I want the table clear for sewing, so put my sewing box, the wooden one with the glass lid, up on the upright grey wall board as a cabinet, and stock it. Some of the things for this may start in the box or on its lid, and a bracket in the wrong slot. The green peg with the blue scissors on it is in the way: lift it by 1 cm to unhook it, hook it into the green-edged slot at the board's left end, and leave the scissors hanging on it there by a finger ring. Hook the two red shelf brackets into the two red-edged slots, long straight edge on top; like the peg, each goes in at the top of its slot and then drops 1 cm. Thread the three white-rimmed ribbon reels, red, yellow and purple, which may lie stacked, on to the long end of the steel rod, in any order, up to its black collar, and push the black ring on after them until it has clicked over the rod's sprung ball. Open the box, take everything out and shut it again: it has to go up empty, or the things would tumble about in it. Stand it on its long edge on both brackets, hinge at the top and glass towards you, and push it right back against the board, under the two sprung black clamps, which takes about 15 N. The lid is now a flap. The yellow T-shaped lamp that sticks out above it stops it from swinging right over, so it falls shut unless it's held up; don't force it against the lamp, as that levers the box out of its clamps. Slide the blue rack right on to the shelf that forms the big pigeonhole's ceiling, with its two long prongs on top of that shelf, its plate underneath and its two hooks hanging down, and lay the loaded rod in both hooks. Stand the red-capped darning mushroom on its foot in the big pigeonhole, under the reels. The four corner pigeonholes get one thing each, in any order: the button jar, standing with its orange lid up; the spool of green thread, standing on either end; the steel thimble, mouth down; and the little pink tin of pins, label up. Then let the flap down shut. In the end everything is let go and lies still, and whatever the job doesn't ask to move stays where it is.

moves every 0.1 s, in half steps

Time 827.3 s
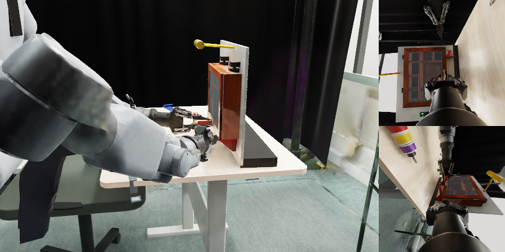C517 R519578472546513588507401512000e459521333 L516580509599505491495600501018e370525539

L508502498500500500478
L500504500500500500488
L501500498500500500494
L501500498500500500494
L501500498500500500494
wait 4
L485498498499500511494
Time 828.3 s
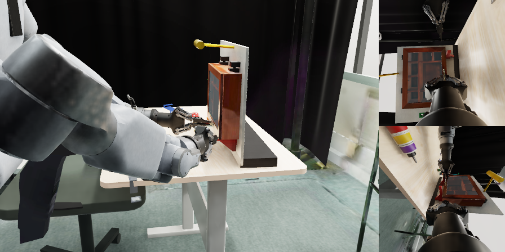C517 R519578472546513588507401512000e459521333 L516580509599507491493600501007e370525540

L467496497498500520494
L456492496498502524494
L456490496499500525494
L459488495499500525494
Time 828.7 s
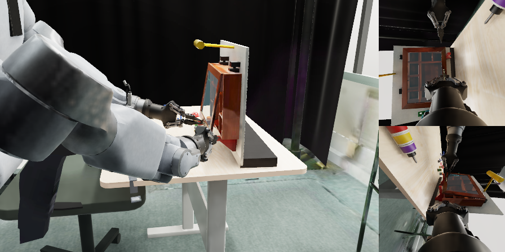C517 R519578472546513588507401512000e459521333 L509579508597523491477597499007e366514546

L459486495498500524494
L461484496498502524494
L461482496498502524494
R494498522 L461480496499500525494
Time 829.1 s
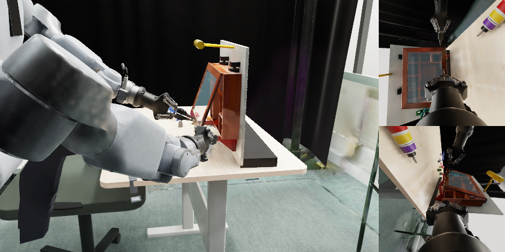C517 R519578473546513588507401512000e459521333 L501576508591540490459591498007e364501552

R490498542 L463478497499500525494
R484496553 L479486497499502513494
R489498547 L494494499
R487496534
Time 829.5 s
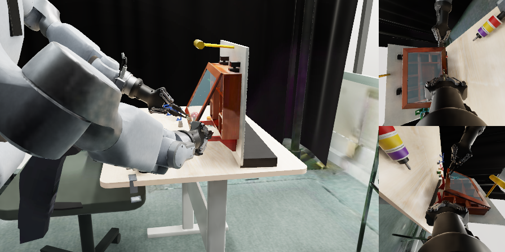C517 R516577482546513588506401512000e460523339 L497574507587548490452588497007e363493554

R486494524
R491496511
R494496506
hold
